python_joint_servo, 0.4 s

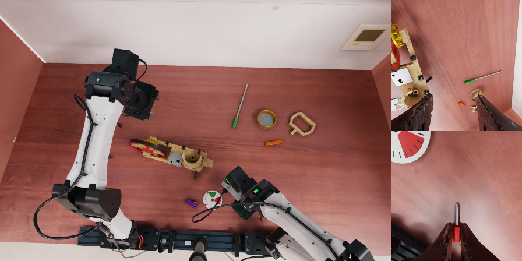R joints 39 70 34 -55 1 -7, 126 -148 56, -1 -2 -100, 73 -69 0, 9. L joints -6 105 115 -81 13 -76, 396 170 277, 30 -26 -92, 87 -33 38, 43. Camera 47 17 934, 38 2 -93, 4 -100 -1
right.servo_j([0.674, 1.219, 0.594, -0.961, 0.018, -0.131])
right.gripper.move(0.009)
left.servo_j([-0.109, 1.835, 2.010, -1.416, 0.223, -1.329])
left.gripper.move(0.043)

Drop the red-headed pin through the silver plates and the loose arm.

right.servo_j([0.537, 1.399, 0.875, -1.006, 0.019, -0.441])
right.gripper.move(0.000)
